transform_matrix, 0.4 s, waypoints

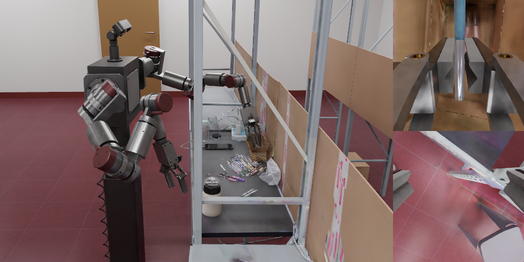R 313 -471 136, 30 -1 -95, 63 -75 21, 82. L 627 188 73, 27 -30 -91, -95 -20 -22, 9. Camera 519 -1775 855, -10 93 -34, 99 11 0
right matrix: 0.716 0.630 0.299 0.313 0.664 -0.748 -0.014 -0.471 0.215 0.208 -0.954 0.136; gripper: 0.082
left matrix: 0.119 -0.954 0.274 0.627 -0.931 -0.203 -0.303 0.188 0.345 -0.219 -0.913 0.073; gripper: 0.009

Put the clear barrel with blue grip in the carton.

right matrix: 0.715 0.632 0.299 0.313 0.665 -0.747 -0.012 -0.471 0.216 0.208 -0.954 0.136
left matrix: 0.115 -0.956 0.271 0.630 -0.933 -0.198 -0.302 0.189 0.342 -0.218 -0.914 0.047; gripper: 0.000
